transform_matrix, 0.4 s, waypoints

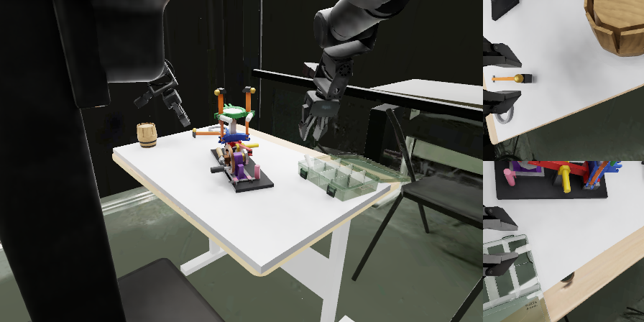R 399 -182 128, 5 31 -95, 89 -45 -10, 33. L 297 347 71, 39 -20 -90, 47 88 0, 34. Camera -279 -695 402, 59 71 -40, 77 -64 0
right matrix: 0.462 0.885 0.048 0.399 0.837 -0.454 0.305 -0.182 0.292 -0.101 -0.951 0.128; gripper: 0.033
left matrix: -0.794 0.466 0.391 0.297 0.420 0.885 -0.202 0.347 -0.440 0.003 -0.898 0.071; gripper: 0.034

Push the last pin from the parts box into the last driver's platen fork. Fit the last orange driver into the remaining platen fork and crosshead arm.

right matrix: 0.196 0.979 0.060 0.410 0.937 -0.205 0.282 -0.185 0.288 0.002 -0.958 0.102
left matrix: -0.793 0.467 0.392 0.297 0.421 0.884 -0.203 0.347 -0.441 0.004 -0.897 0.071; gripper: 0.035
